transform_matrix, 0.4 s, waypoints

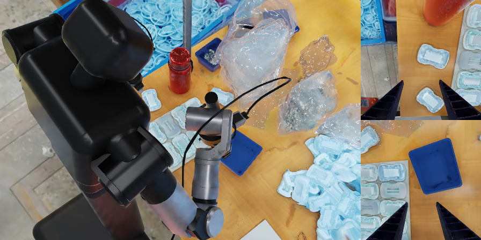R 303 -168 129, 29 5 -96, -5 -100 -6, 54. L 228 200 107, 25 -5 -97, 4 -100 6, 68. Camera -148 -560 1464, 27 36 -89, 80 -60 0
right matrix: 0.956 -0.052 0.287 0.303 -0.068 -0.997 0.046 -0.168 0.284 -0.063 -0.957 0.129; gripper: 0.054
left matrix: 0.969 0.037 0.246 0.228 0.050 -0.998 -0.046 0.200 0.243 0.057 -0.968 0.107; gripper: 0.068

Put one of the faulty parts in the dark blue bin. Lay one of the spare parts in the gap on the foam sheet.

right matrix: 0.898 -0.430 -0.091 0.261 -0.425 -0.903 0.063 -0.140 -0.109 -0.018 -0.994 0.132
left matrix: 0.979 0.197 -0.049 0.209 0.196 -0.980 -0.026 0.194 -0.053 0.016 -0.998 0.106; gripper: 0.067
